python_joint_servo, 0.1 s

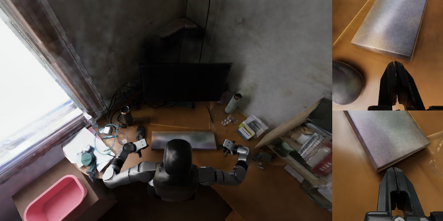R joints -11 -61 4 42 24 -26 77, 231 -288 45, 37 64 -67, 91 -41 10, 0. L joints 24 69 4 -18 -26 1 -44, 189 179 50, 39 -64 -66, -90 -43 -11, 0. Camera -135 50 1164, 47 3 -88, 9 -100 2
right.servo_j([-0.184, -1.062, 0.066, 0.728, 0.416, -0.449, 1.345])
right.gripper.move(0.000)
left.servo_j([0.423, 1.198, 0.068, -0.321, -0.453, 0.013, -0.774])
left.gripper.move(0.000)

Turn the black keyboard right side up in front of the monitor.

right.servo_j([-0.227, -1.031, 0.090, 0.800, 0.381, -0.490, 1.358])
left.servo_j([0.407, 1.176, 0.020, -0.320, -0.412, 0.018, -0.740])
